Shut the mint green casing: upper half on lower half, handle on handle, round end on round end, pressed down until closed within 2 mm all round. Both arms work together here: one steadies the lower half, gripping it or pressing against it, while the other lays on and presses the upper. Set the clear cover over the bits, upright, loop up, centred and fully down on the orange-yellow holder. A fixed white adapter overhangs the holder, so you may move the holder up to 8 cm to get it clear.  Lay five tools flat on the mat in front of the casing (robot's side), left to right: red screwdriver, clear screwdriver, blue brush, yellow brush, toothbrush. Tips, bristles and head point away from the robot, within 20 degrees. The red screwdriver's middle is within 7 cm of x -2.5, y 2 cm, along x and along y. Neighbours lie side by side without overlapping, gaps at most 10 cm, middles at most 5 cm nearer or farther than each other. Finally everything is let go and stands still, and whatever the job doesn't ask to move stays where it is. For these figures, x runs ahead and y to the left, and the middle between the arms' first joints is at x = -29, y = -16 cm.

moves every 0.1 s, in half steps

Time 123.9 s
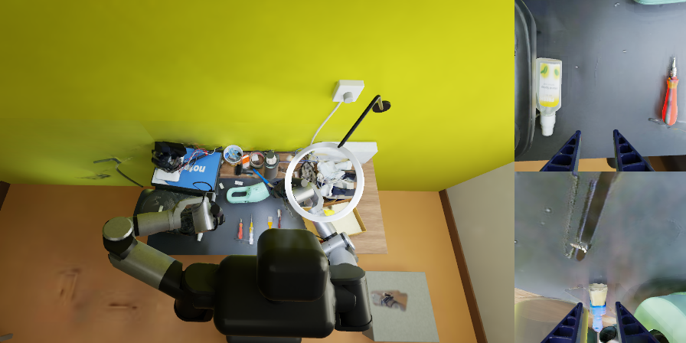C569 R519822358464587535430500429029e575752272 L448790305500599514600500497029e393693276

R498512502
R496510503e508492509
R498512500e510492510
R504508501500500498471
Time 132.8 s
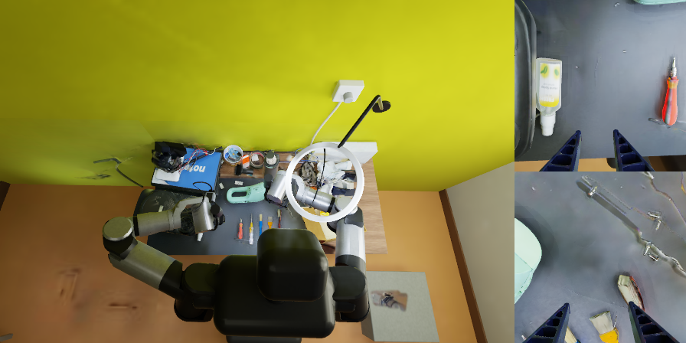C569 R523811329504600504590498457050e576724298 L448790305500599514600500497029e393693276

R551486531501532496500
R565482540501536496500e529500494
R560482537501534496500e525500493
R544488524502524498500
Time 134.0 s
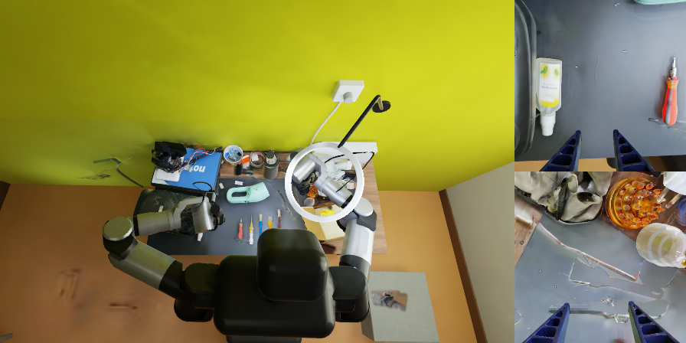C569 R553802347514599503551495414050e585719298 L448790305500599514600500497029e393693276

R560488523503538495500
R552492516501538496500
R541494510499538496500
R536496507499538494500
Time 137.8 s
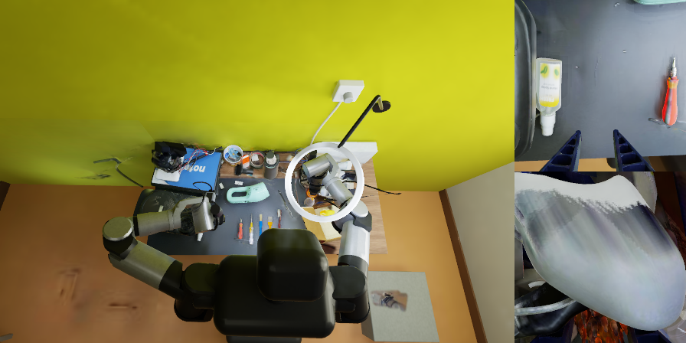C569 R575815348521597489479493402041e581723297 L448790305500599514600500497029e393693276

R498502500500500500460
R498502498500500500460
R498502498500500500460
hold
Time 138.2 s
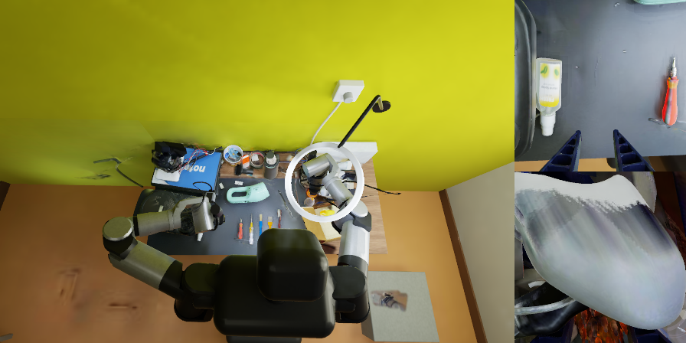C569 R575815348521597489479493403042e581723297 L448790305500599514600500497029e393693276

hold
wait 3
R498492500
R498484500
R486482501
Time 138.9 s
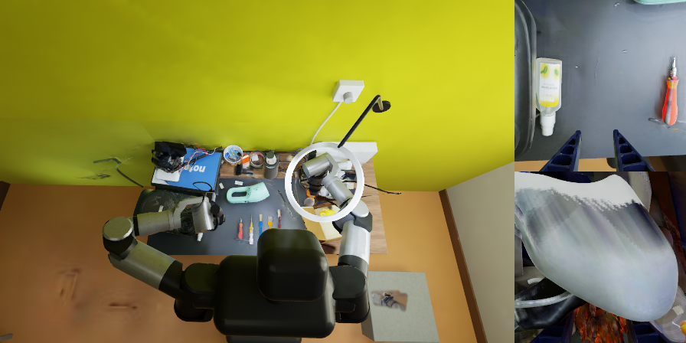C569 R574814348521597488479493403042e581723297 L448790305500599514600500497029e393693276

R471486506
R451494508
R450498506
R466498505
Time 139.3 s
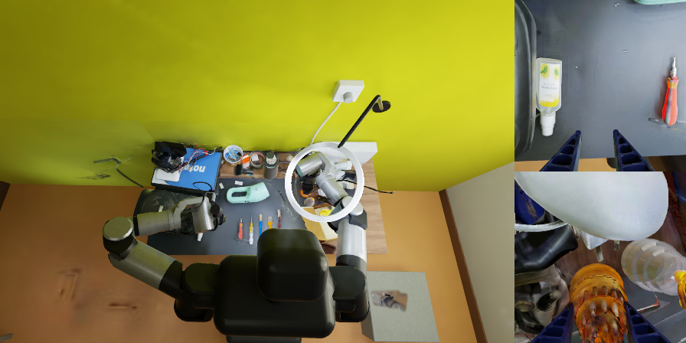C569 R565813349520597489479493402042e576723299 L448790305500599514600500497029e393693276

R474498505
R474498505
R474498505
R483498505
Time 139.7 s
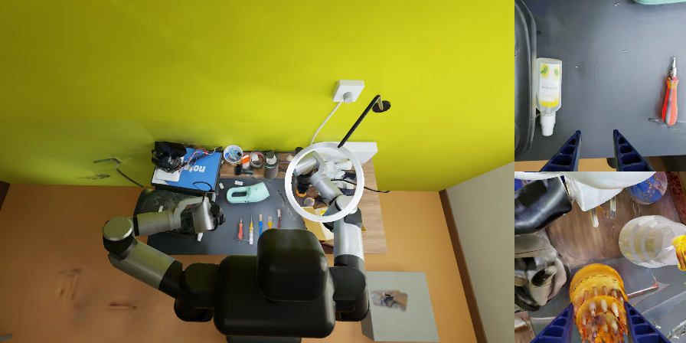C569 R560813349520597488479493402042e572723300 L448790305500599514600500497029e393693276

R487498505
R488498502
R495502503
R500508502
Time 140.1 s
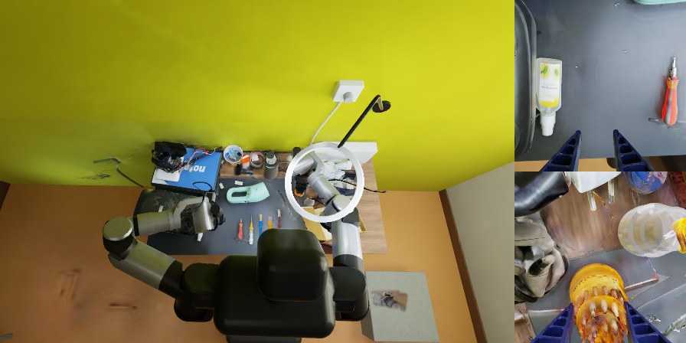C569 R557814349520597488479493403042e569722300 L448790305500599514600500497029e393693276

R502510502
R502510502
R502506500500500500516
R502502502500500500516
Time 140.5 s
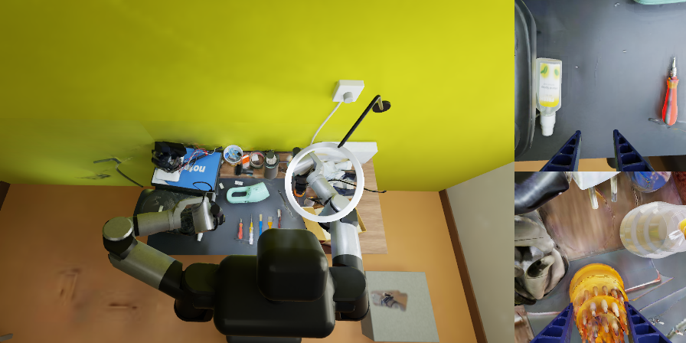C569 R558815350520597488479493402048e568723300 L448790305500599514600500497029e393693276

R502502502500500500514
hold
hold
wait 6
R491462504
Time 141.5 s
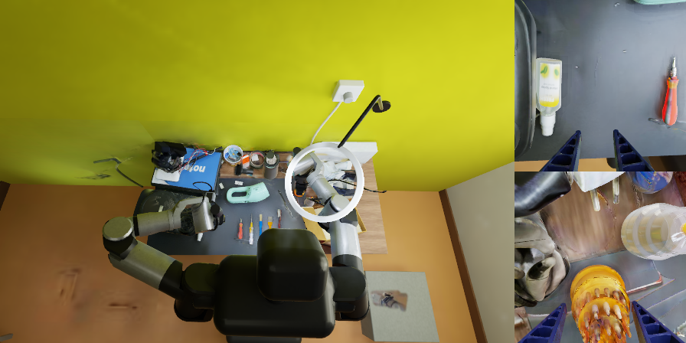C569 R558814349520597488479492403056e568722300 L448790305500599514600500497029e393693276

R483424507
R485408509503506495500
R494416499502514489500
R512448479501516485490
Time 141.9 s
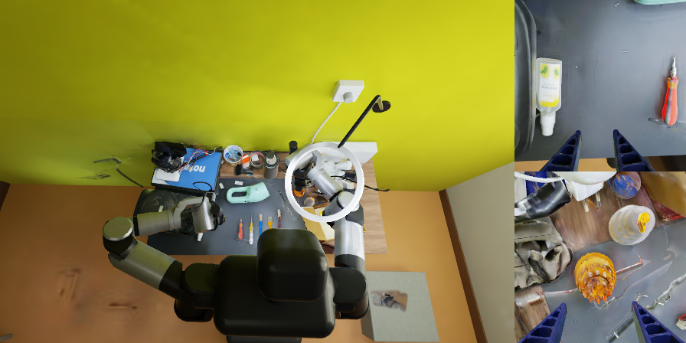C569 R556798349525596487471494404054e572717302 L448790305500599514600500497029e393693276

R524478467499518486490
R523498471498510490494
R518502476498512488500
R520504476497518484500
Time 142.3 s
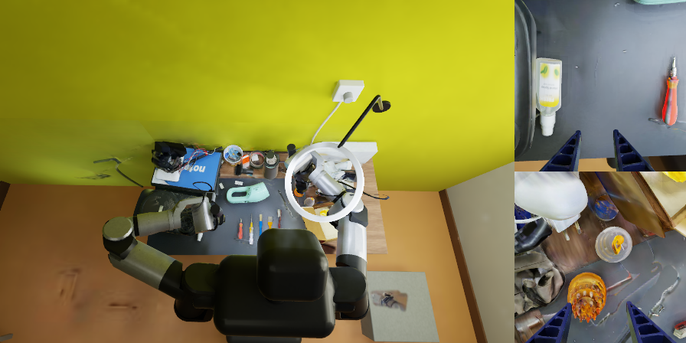C569 R560797344531593483460497408047e576717301 L448790305500599514600500497029e393693276

R516506478497514486500e495488505
R513504483498510490500e499484506
R518500488500508490500
R512502487498508492500
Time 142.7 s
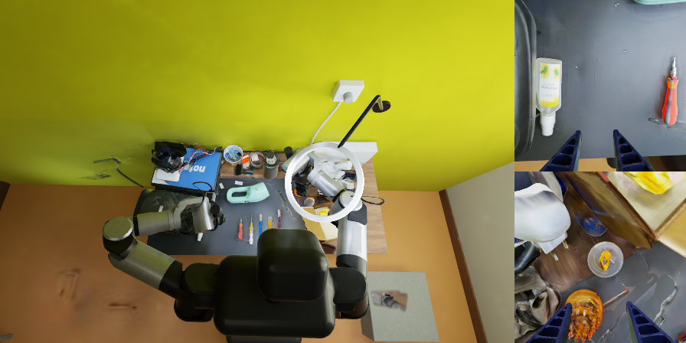C569 R562797340536591479453498412047e575716302 L448790305500599514600500497029e393693276

R510502488499506494500
R508504488499506494500
R510504488499506494500e499486504
R510504488499506494500e499482506
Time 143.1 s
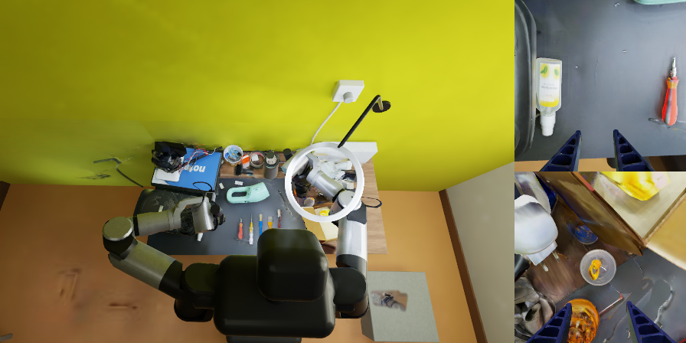C569 R563798338538589476449499414047e575715302 L448790305500599514600500497029e393693276

R513498495499504494500
R505500497
hold
hold
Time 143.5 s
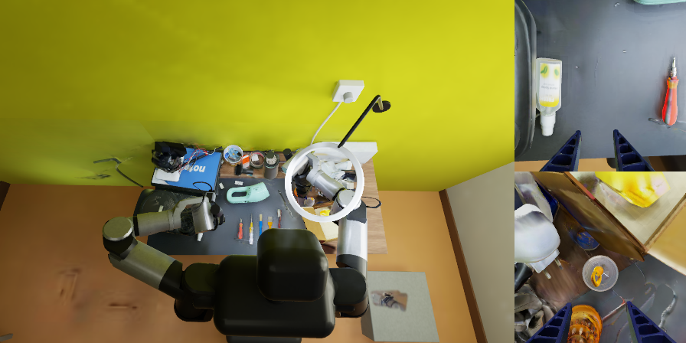C569 R564798338540589475448500415047e575714303 L448790305500599514600500497029e393693276

hold
R511520492
R518536488
R520534488
R515528491
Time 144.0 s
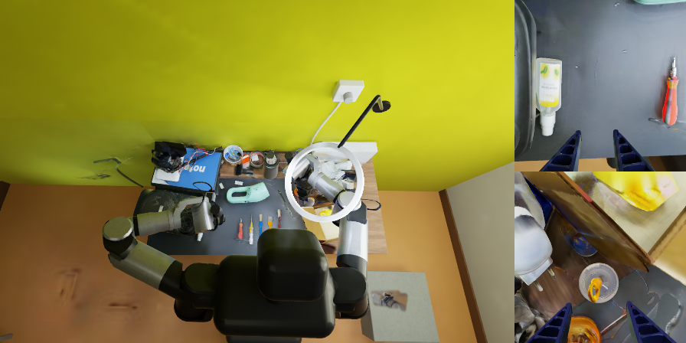C569 R566803336539589475448499415047e576716302 L448790305500599514600500497029e393693276

R513526493
R513522491e506498499
R513518493e506494501
R514512497
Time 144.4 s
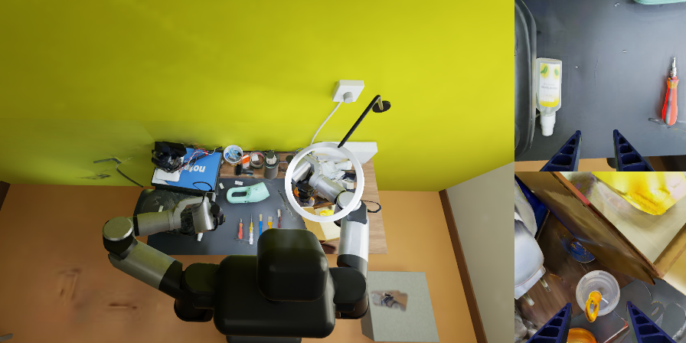C569 R568808334540588475448499415047e577717301 L448790305500599514600500497029e393693276

R507512496
R505508497
R506508499
R508510498
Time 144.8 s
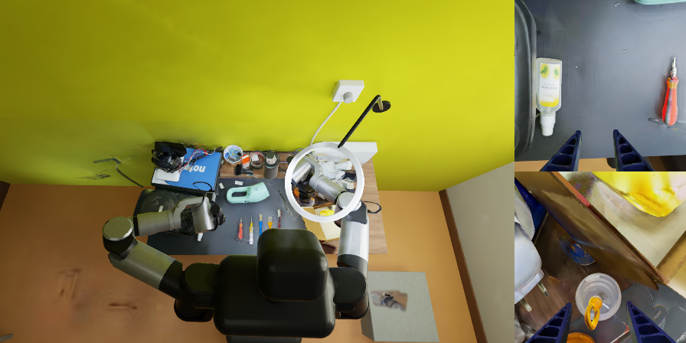C569 R569809334539589475448499415047e577717301 L448790305500599514600500497029e393693276

R507512496
R505510497
R504506499502500498460
R502502500502500498460
